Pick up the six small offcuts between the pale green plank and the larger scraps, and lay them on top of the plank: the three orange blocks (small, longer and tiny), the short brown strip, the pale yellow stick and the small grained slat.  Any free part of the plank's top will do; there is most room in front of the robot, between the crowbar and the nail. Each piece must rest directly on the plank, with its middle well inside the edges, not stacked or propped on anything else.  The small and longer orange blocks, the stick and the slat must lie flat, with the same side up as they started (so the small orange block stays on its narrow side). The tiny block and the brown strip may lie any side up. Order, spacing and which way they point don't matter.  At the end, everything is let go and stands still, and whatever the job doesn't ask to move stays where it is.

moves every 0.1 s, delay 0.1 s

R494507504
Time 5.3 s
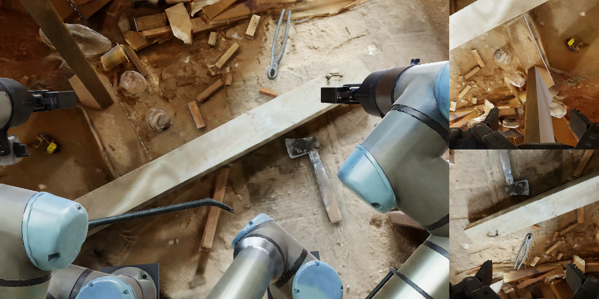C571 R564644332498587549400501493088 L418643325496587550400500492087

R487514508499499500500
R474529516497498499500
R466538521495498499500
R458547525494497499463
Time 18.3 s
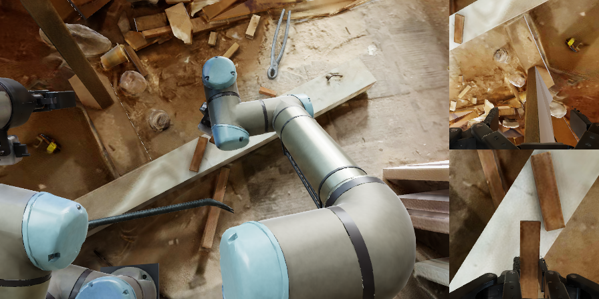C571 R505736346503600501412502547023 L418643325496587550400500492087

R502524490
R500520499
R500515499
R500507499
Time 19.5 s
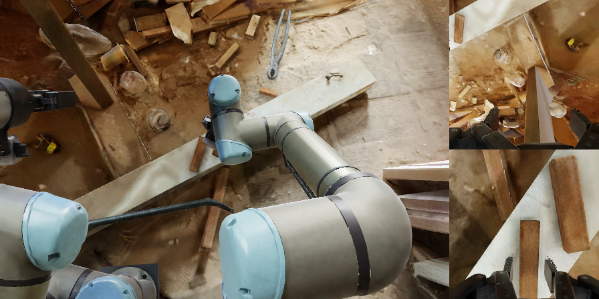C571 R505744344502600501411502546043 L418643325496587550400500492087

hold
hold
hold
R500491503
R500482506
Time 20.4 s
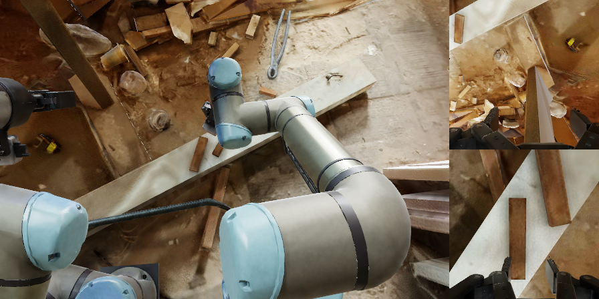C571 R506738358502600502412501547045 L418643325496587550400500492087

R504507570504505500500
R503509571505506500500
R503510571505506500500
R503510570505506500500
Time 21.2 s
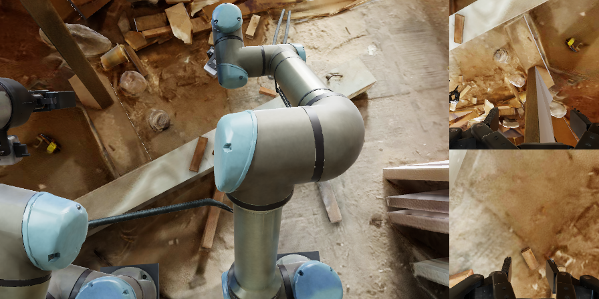C571 R507743406503599513419494559045 L418643325496587550400500492087

R503514566503505500500
R503514562503505500500
R503519548502503500500
R503522536
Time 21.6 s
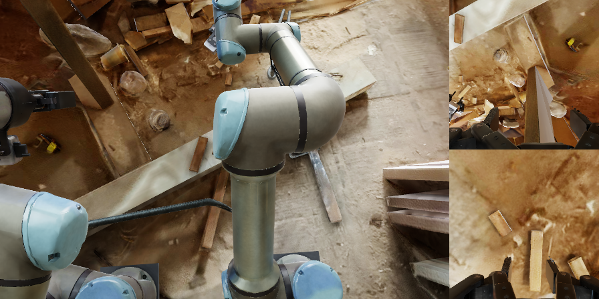C571 R508748430504598518423491563045 L418643325496587550400500492087

R502517517
R500508507
hold
hold
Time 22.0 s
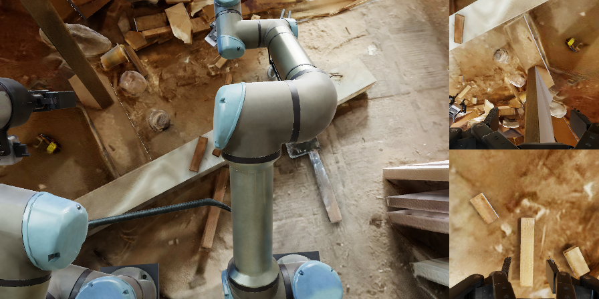C571 R509753437504598518424491564045 L418643325496587550400500492087

R500509502
R501517503
R501528506501501500500
R502533507
R502531507
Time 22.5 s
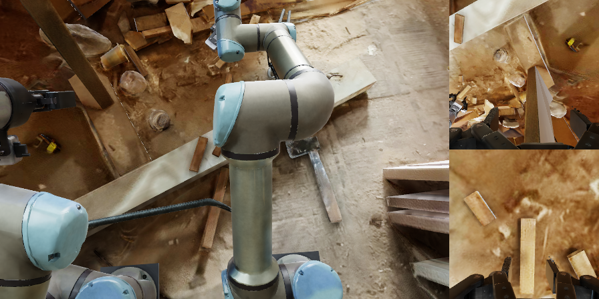C571 R509761438504598519424491565045 L418643325496587550400500492087

R502525505
R501516504
R501512503
R501505502500500500488
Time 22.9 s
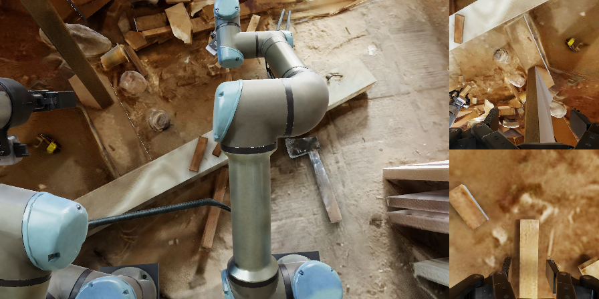C571 R509768439504598519424491565045 L418643325496587550400500492087

R501503501500500500488
R500500501500500500460
R500500500500500500466
R500500500500500500468
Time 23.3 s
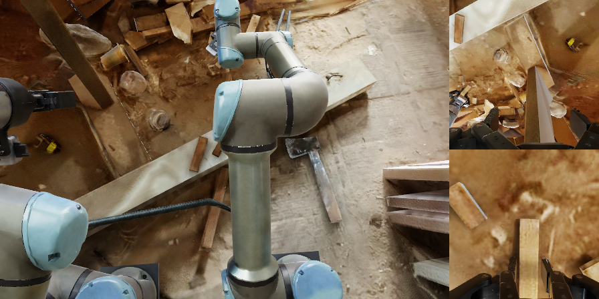C571 R509769440504598519424491565027 L418643325496587550400500492087

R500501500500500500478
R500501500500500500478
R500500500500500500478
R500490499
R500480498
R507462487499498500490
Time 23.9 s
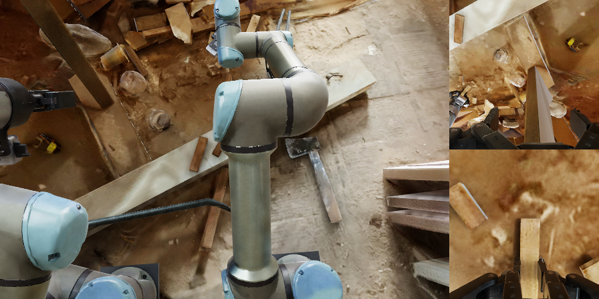C571 R510766439504598518424491565022 L418643325496587550400500492087

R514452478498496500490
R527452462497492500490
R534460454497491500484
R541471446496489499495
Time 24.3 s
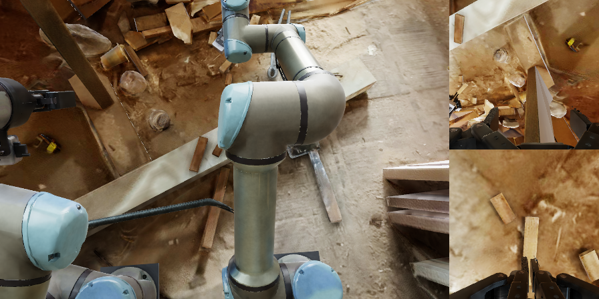C571 R518751427503599515419493558000 L418643325496587550400500492087

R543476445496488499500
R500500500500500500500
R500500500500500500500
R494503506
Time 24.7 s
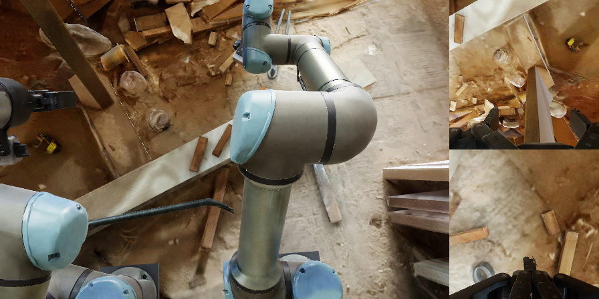C571 R525747419502599513416495553000 L418643325496587550400500492087

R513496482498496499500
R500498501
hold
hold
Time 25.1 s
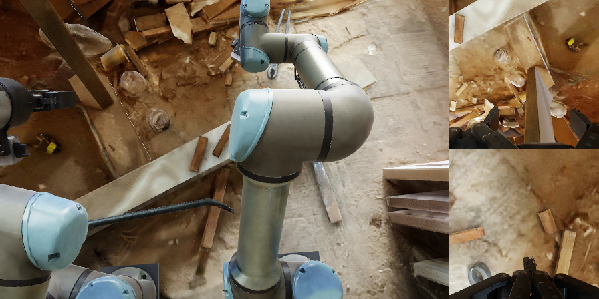C571 R526746417503599512415496552000 L418643325496587550400500492087

R493503509501502501540
R487505517501504501540
R476511531502508503540
R471515538502511504532
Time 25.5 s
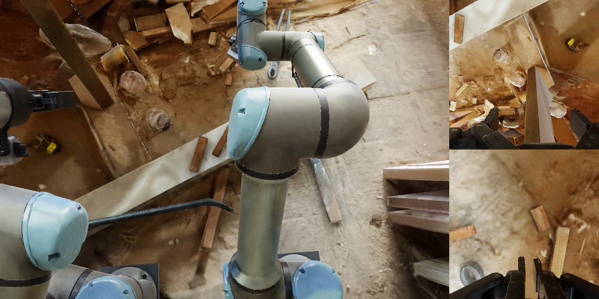C571 R523747421502599513417494555018 L418643325496587550400500492087

R472521537502510504520
R478524530501507502508
R488516515
R495507506
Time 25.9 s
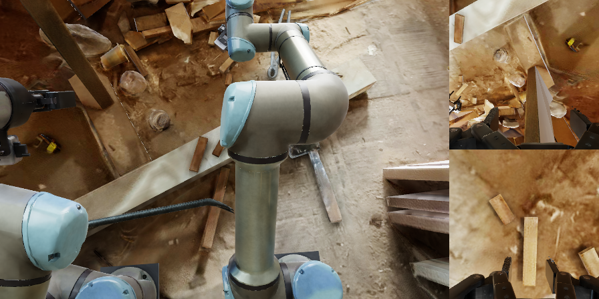C571 R514754433500599515424490564044 L418643325496587550400500492087

hold
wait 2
R500512501
R500523502
R500533503
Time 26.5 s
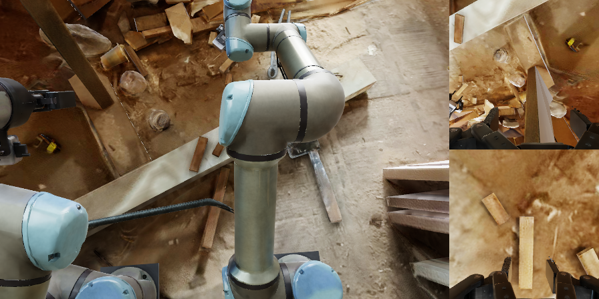C571 R513757434500599515424490564045 L418643325496587550400500492087

R501534504
R501526504
R500518504
R500507502500501500488
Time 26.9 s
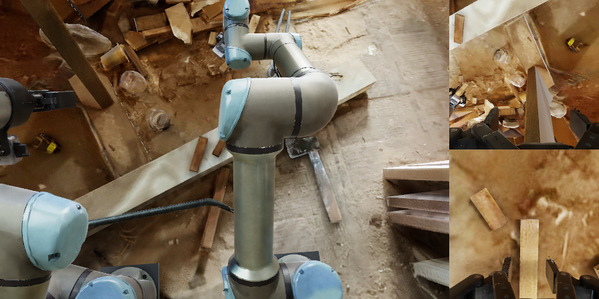C571 R513768435500599515424490564045 L418643325496587550400500492087

R500504501500501500488
R501500501500500500460
R500500501500500500466
R500500501500500500468
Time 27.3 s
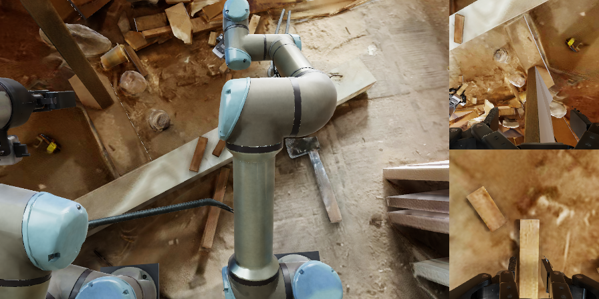C571 R513769435500599515424490565027 L418643325496587550400500492087

R500500501500500500478
R500501500500500500478
R500501500500500500478
R500491499
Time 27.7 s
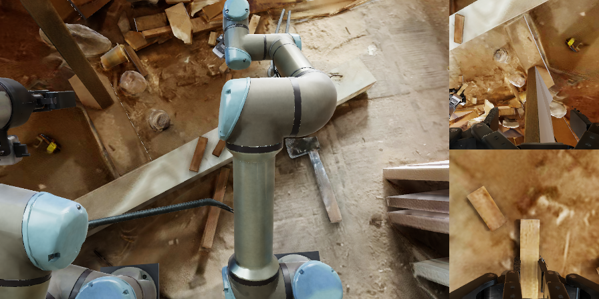C571 R513769435500599515424490565022 L418643325496587550400500492087

R500481497
R504461490499498499490
R508450483499496499490
R520447469498493499490
R529453460497491499490
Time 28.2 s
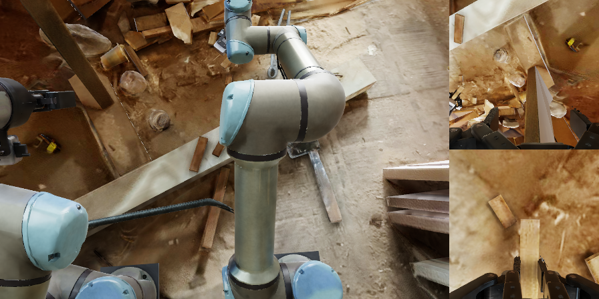C571 R515755431501599513422492562022 L418643325496587550400500492087

R537464451496489499490
R539472448496488499490
R543481445496487499490
R544483445497486498490
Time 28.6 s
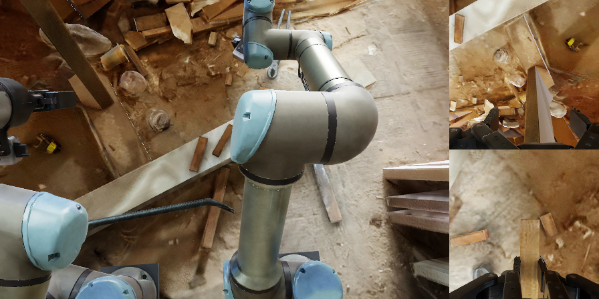C571 R528743413500600508414496551022 L418643325496587550400500492087

R545486445497486498490
R545486446497487498490
R544489447496489499490
R543491446496490499490
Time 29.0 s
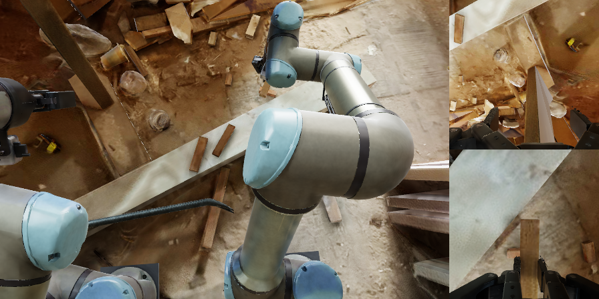C571 R545738392502600504406500535022 L418643325496587550400500492087

R538498453497492499490
R533504460499494499490
R521512476500497500490
R513516485
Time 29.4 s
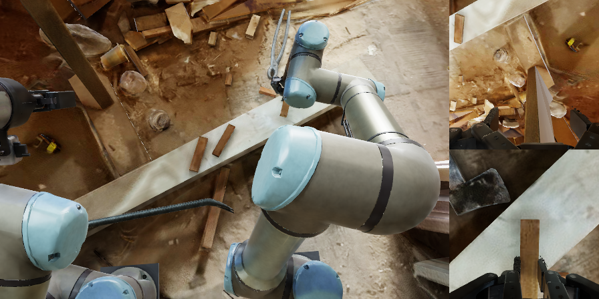C571 R558738376502600501403502526022 L418643325496587550400500492087

R504515496
R502513498
R500507500
R500504500
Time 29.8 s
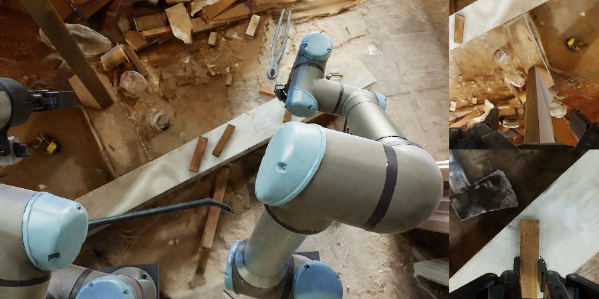C571 R560743373502600501403502525022 L418643325496587550400500492087

hold
hold
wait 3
R500500500500500500524
R500499500500500500524
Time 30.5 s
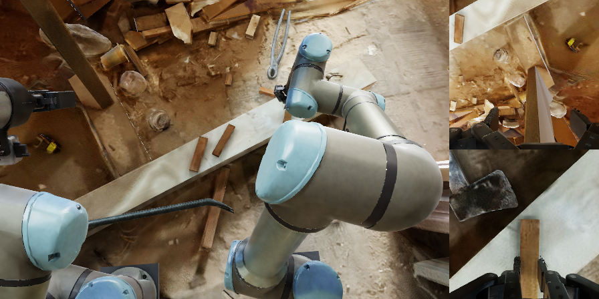C571 R560743373502600501403502525022 L418643325496587550400500492087

R500499500500500500524
R500499500500500500517
R500499500500500500505
hold
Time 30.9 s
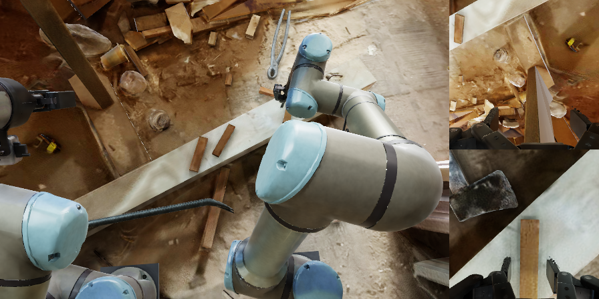C571 R560743373502600501403502525046 L418643325496587550400500492087

hold
R498490503
R495481506
R481481523
R468488538502499500500
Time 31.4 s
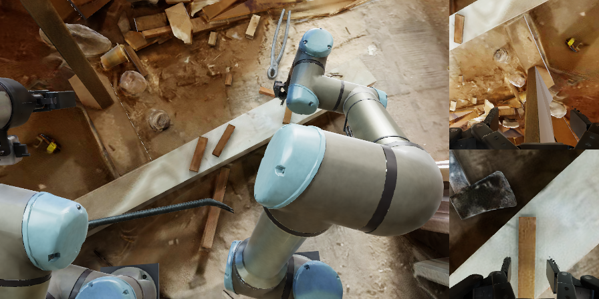C571 R558738376502600501403502526046 L418643325496587550400500492087

R456499552503498500500
R454506554504498501500
R452512556504498501500
R453513556505498502500
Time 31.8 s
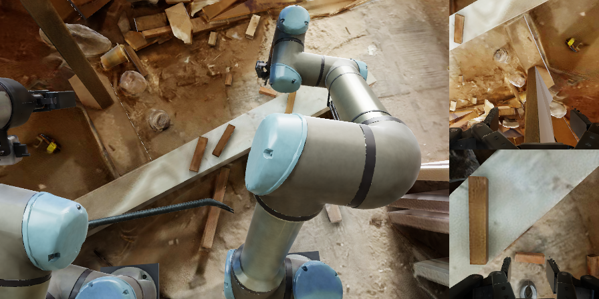C571 R544738393502600505403500524046 L418643325496587550400500492087

R452513556505498502500
R452513556505498502500
R452514556506497501500
R452514556506497501500
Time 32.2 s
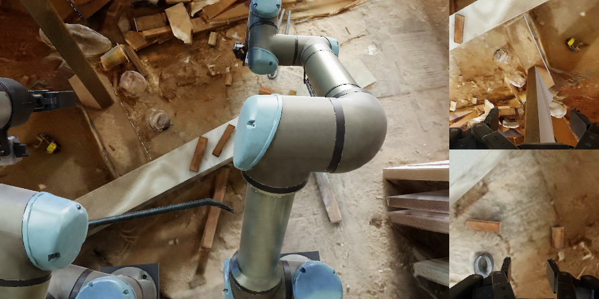C571 R527742414499599512402497521046 L418643325496587550400500492087

R453514556505498501500
R452514556505498502500
R454515553504498501500
R456514551504498501500
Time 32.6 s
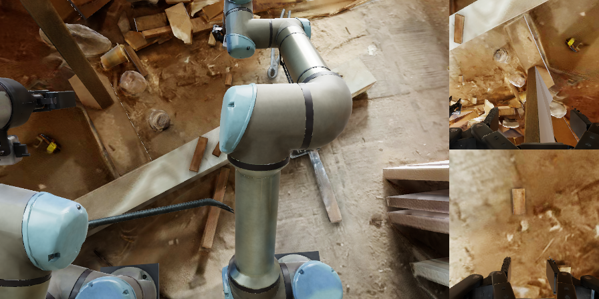C571 R509746435497598519402494518046 L418643325496587550400500492087

R463513542
R469512535
R483509518
R493506507
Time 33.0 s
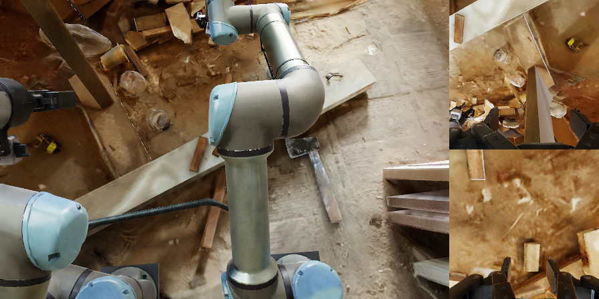C571 R497749451496597522402492516046 L418643325496587550400500492087

R500503498
R500502499
R500502499
R500502499
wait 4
R499509502
R499517504
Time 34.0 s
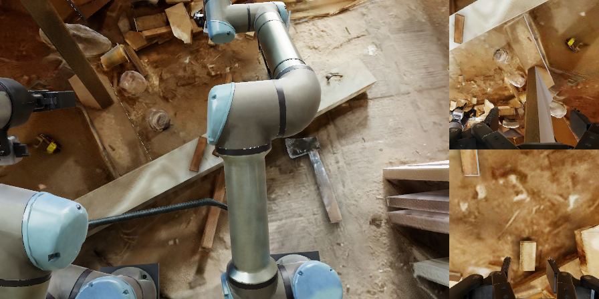C571 R496750451496598522402493516046 L418643325496587550400500492087

R498528506
R498533508
R498531507
R498525506
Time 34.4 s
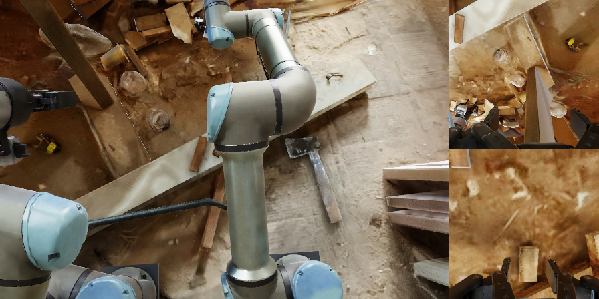C571 R495760453496598522402493516046 L418643325496587550400500492087

R499515504
R499511503
R499505502501500501490
R499503501501500501490
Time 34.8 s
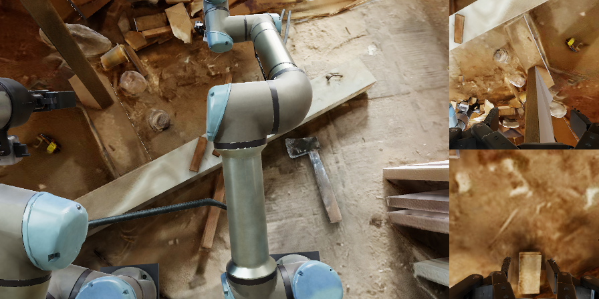C571 R495766455496597522402492516046 L418643325496587550400500492087

R500501500500500500460
R501499500500500500463
R501499500500500500464
R500500500500500500474
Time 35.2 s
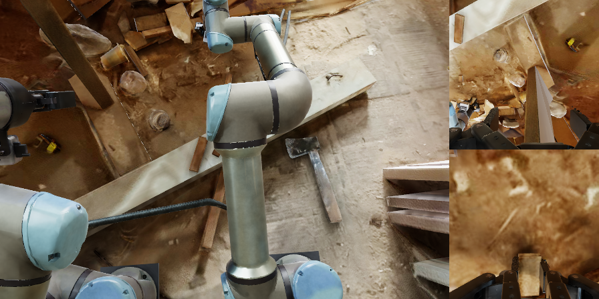C571 R495766455496597522402492516026 L418643325496587550400500492087

R500499501500500500474
R500499500500500500474
hold
hold
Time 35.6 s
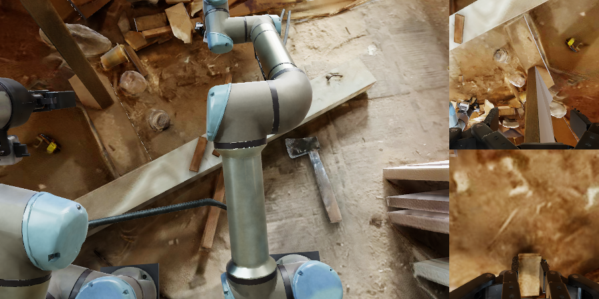C571 R495766455496597522402492516026 L418643325496587550400500492087

hold
R501490496
R503480492
R512471475499499500490
R520469462498499500490
R528471446496499499490
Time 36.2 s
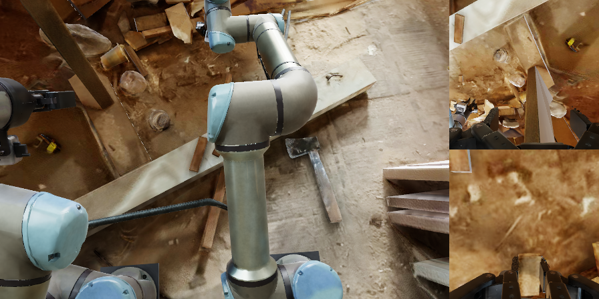C571 R497760449496598521402492516026 L418643325496587550400500492087

R530474442495499499490
R533478438494498498490
R533479438494498499490
R533481437493498498490
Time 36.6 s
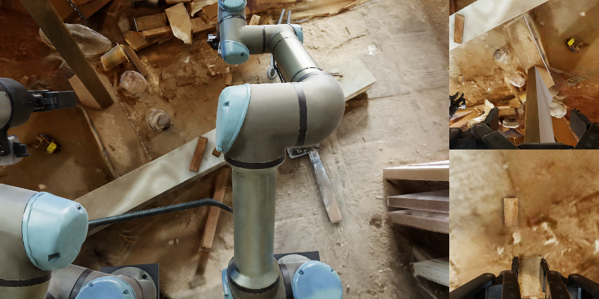C571 R508751427497599514401495514026 L418643325496587550400500492087

R534481436493498498490
R534481437493498498490
R534481436493498499490
R534482437493498499490
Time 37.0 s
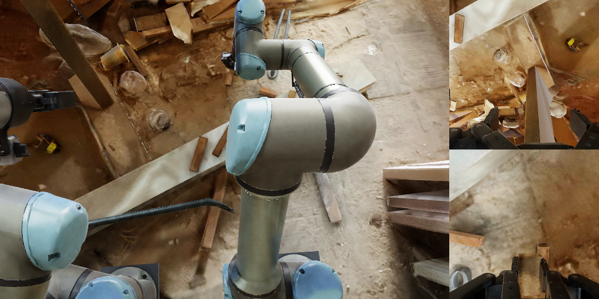C571 R522744400499600504401498512026 L418643325496587550400500492087

R534482436493498498490
R534484437494499498490
R533486437494499498490
R529494445495499499490
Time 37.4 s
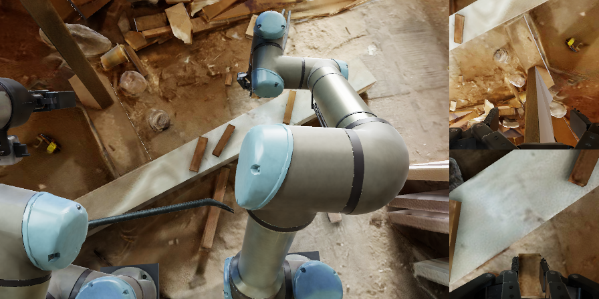C571 R533739380501600497401501510026 L418643325496587550400500492087

R525500452496499499490
R517510469
R511515482
R504516494
